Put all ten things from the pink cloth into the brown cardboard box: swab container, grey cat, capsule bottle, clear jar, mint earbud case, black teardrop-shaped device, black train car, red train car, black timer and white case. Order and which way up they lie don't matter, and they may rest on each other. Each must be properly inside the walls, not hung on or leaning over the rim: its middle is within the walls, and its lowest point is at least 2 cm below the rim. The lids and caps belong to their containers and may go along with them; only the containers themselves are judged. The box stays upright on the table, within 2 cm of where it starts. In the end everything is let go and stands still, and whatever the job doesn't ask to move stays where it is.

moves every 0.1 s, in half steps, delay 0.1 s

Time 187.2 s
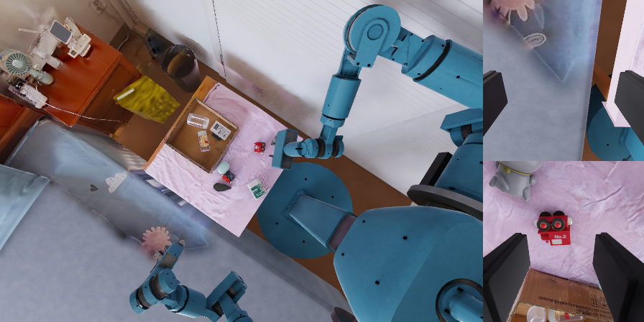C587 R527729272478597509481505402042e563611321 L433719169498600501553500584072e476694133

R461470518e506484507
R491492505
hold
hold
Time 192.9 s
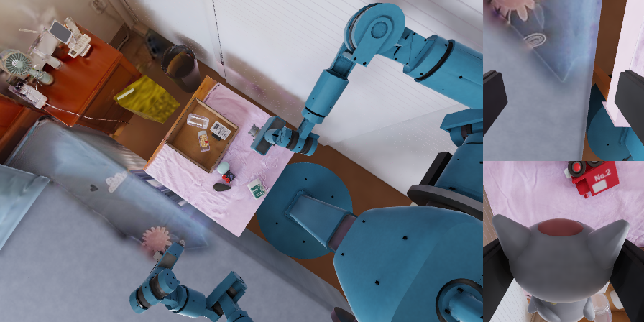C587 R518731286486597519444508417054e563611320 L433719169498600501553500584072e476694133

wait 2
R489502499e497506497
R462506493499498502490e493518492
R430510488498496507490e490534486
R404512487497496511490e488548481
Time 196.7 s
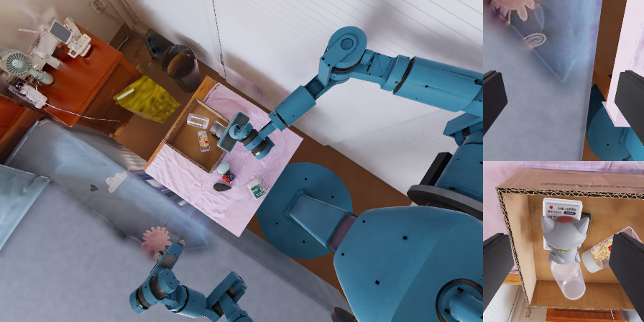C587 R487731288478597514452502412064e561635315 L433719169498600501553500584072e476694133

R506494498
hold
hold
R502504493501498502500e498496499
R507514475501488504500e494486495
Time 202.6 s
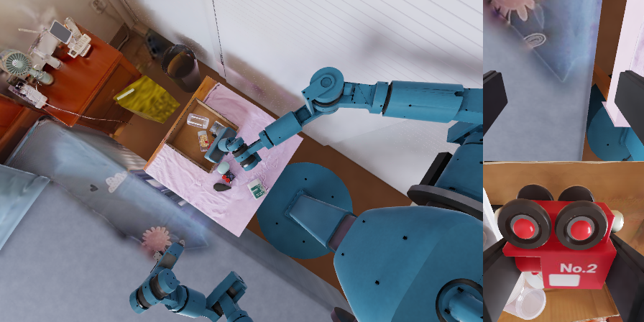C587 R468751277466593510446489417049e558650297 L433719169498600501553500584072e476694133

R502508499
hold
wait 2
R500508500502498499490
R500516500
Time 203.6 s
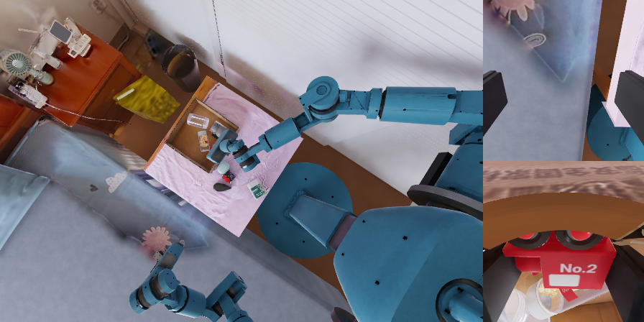C587 R468755278466594511446490416054e558655293 L433719169498600501553500584072e476694133

hold
hold
hold
hold
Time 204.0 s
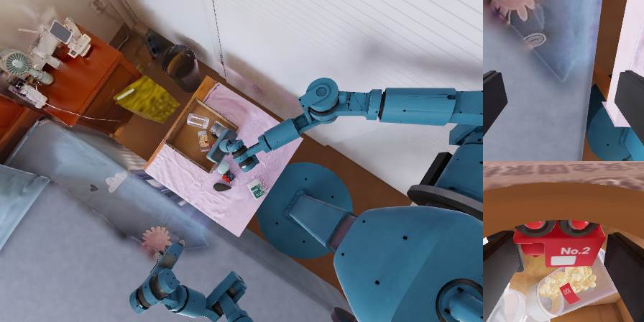C587 R468755278467594511446490416057e559654294 L433719169498600501553500584072e476694133

hold
R511472497
R521442494
R525422493e512472567
R530410495e513468565
R541410504499500498515
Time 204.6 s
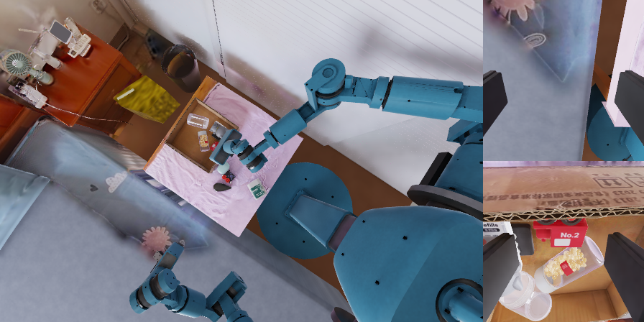C587 R474740275467594510446490416057e560648305 L433719169498600501553500584072e476694133

R549412519500500494515
R547424525500500492506
R543432527500500492500
R522462516
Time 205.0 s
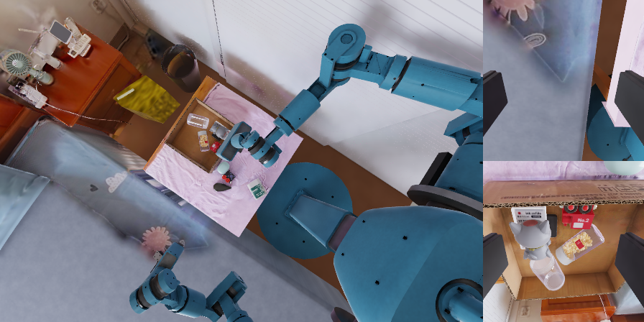C587 R485723279473596510446494416072e562639316 L433719169498600501553500584072e476694133

R502490506
hold
hold
R503502495e500496500
R510504484498494499500e496482501
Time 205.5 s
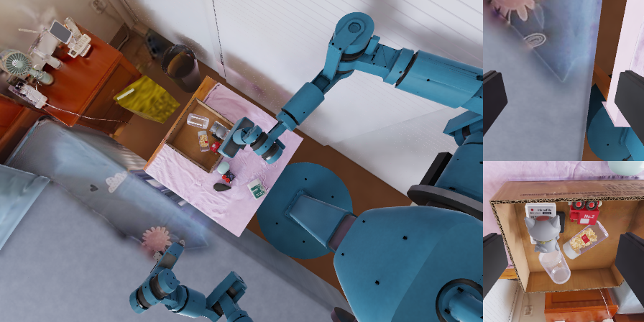C587 R485722280473596510445494417072e563635318 L433719169498600501553500584072e476694133

R523508472496486495500e494464502
R537514470497482490500e491448498
R553518476497482489500e491432497
R566520491498486486500e493420496
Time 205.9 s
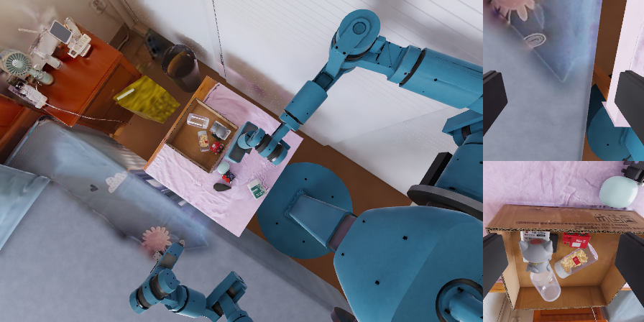C587 R492725274478597504454493412072e562628318 L433719169498600501553500584072e476694133

R576522511501490483500e493414492
R583520534501496483500e497410489
R581510555504502484500e502406487
R577502577506510484500e505408482
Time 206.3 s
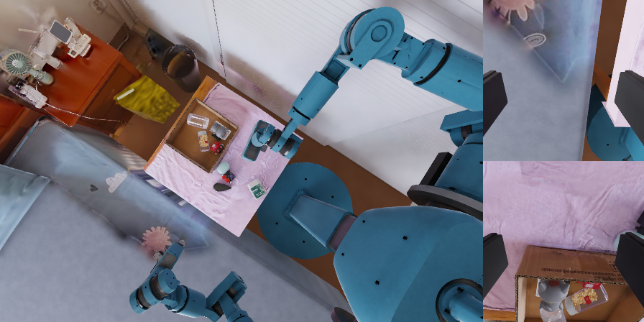C587 R512730278492600502458499409072e561607316 L433719169498600501553500584072e476694133

R565492583507514488500e508412479
R553484586508516491500e511424480
R542480577507516496500e511436482
R527480563506514498500e511452486
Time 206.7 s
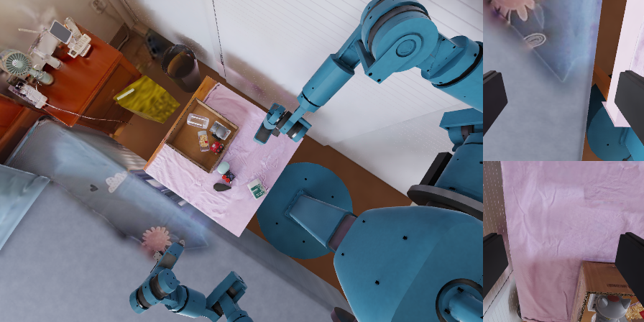C587 R524728295500600507448506415072e562592312 L433719169498600501553500584072e476694133

R513488538504508499500e506472492
R504496513e503490495
hold
hold
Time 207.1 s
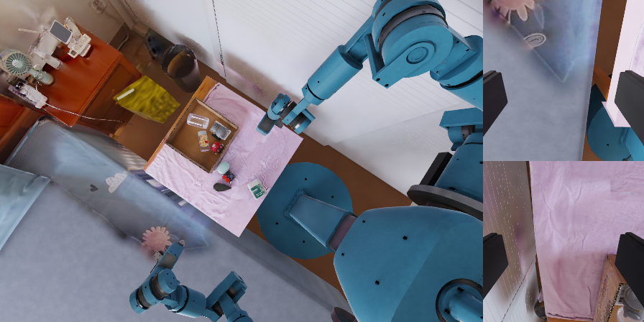C587 R526726300500600509444507418072e563587311 L433719169498600501553500584072e475694134

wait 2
L501470498
L501440498
L506416505
L513402509502502501500
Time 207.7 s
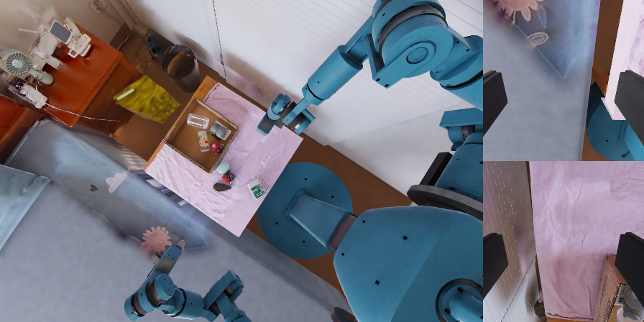C587 R526726300500600509444507417072e563587311 L434708168498600500554501584072e472689138

L528404523505506503500
L541412534506508505500
L550414535505508503500
L547412525503510503500e427422472
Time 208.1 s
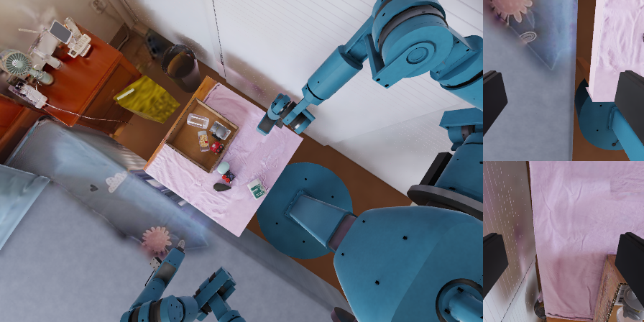C587 R526726300500600509444507417072e563587311 L443688175497600505557497582072e463678143

L540420523504510505500
L536428523504510505500
L519462515503504503500
L503490503
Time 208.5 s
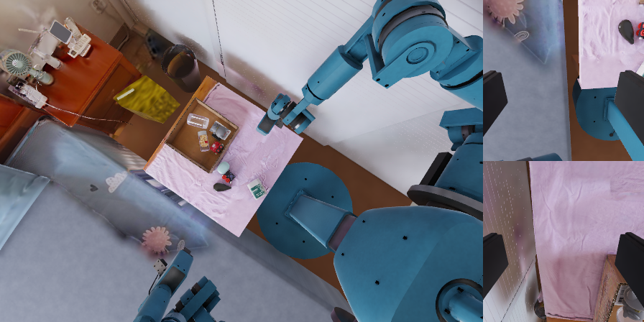C587 R526726300500600509444507417072e563587311 L450674179496600507561497579072e455666142

hold
hold
L501506504500500500500e502504501
L508520512e509516503
L517542522499500496500e520532504
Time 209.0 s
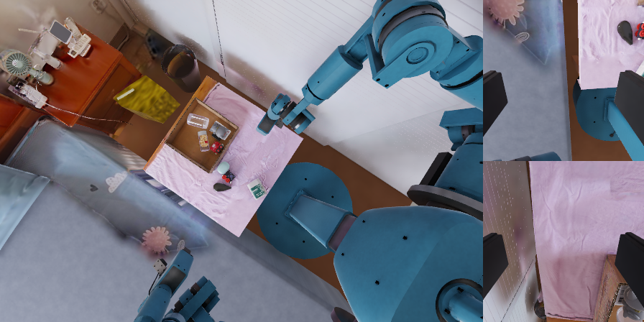C587 R526726300500600509444507417072e563587311 L450676180496600506561498579072e456667143

L524564532498502494500e531546505
L533580540498502494500e542558506
L543596548499502496500e554570505
L550608550499504496500e564576504
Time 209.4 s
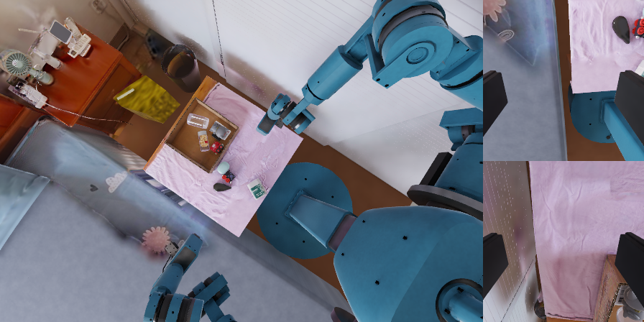C587 R526726300500600509444507417072e563587311 L457692189499600506562496578072e464678144

L559620551499508498500e576582502
L569622550500508500500e587582499
L580622549502510501500e597582496
L587616547504514505500e605578494
